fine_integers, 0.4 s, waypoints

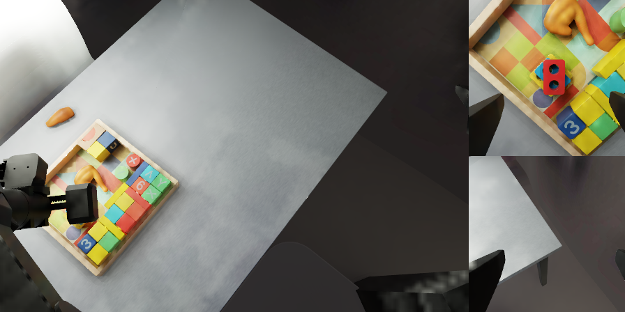R 356 -253 285, 76 -2 -65, -1 -100 2, 86. L 449 444 105, 20 -5 -98, -22 -98 1, 85. Camera 222 191 733, 32 -12 -94, -34 -94 0
35593,-25334,28527,28348,5,13097,8600,44851,44368,10477,30773,-3379,3132,8542

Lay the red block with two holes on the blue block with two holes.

35600,-25327,28558,28344,12,13115,8600,44783,44445,11060,30770,-3292,3145,8598
